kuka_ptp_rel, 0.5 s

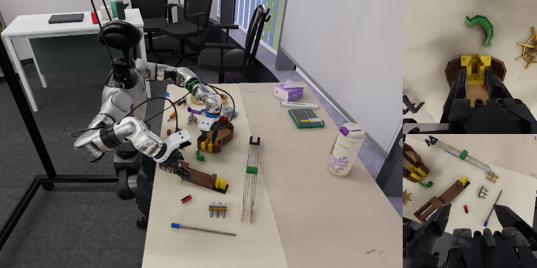R joints 34 -79 -67 -22 58 70 42, 219 -312 170, 61 22 -76, 34 -94 0, 81. L joints -85 25 -79 21 -15 29 -66, 303 -14 38, -9 -24 -97, -92 40 -2, 30. Camera 257 -963 768, 1 81 -59, 100 -2 0

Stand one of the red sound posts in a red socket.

L: PTP_REL {A1 0.69, A2 2.35, A3 -0.12, A4 -7.40, A5 -0.58, A6 3.99, A7 1.34}
L: GRIP(15.4)
